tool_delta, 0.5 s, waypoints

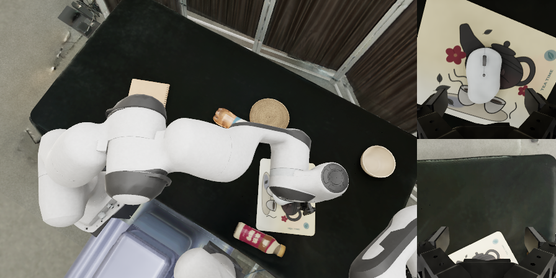R 502 830 -66, 0 100 0, -57 -1 -83, 85. L 293 1014 101, 0 100 -1, 26 -1 -96, 85. Camera 1124, 0 96 28, 100 0 0

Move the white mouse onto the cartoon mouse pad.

R501500500500500500500 L496497495501500500501
